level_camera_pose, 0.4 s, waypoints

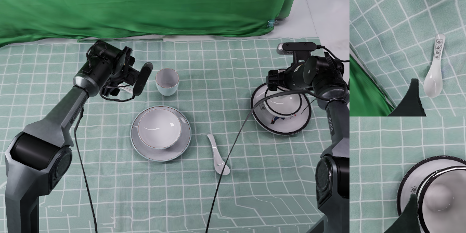R 322 748 468, 0 91 42, 100 0 1, 75. L -141 777 497, -2 93 37, -44 32 -84, 65. Camera 885, 2 90 43, 100 -2 0
R580687367500591542600500501075 L465694374498593537456532416065

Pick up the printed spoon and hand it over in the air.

R584686365501590544600500498063 L461697377495594534455528416066
